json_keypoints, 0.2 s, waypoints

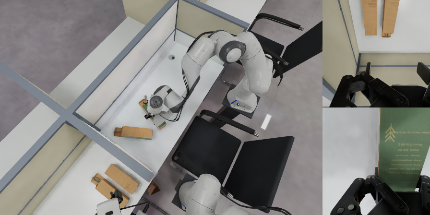R 475 63 32, 16 -6 -98, 35 94 0, 61. L 355 587 397, 47 0 -88, 4 100 2, 88. Camera 223 363 1166, 19 -31 -93, -86 -52 0
{"right": {"points": [455.9, 70.9, 149.8, 461.1, 25.1, 31.7, 489.4, 101.5, 31.4]}, "left": {"points": [298.0, 587.4, 503.2, 356.8, 640.9, 398.4, 352.5, 533.4, 396.4]}}

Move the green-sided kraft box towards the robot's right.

{"right": {"points": [456.2, 70.5, 151.8, 461.1, 24.8, 33.7, 489.6, 101.3, 33.5]}}
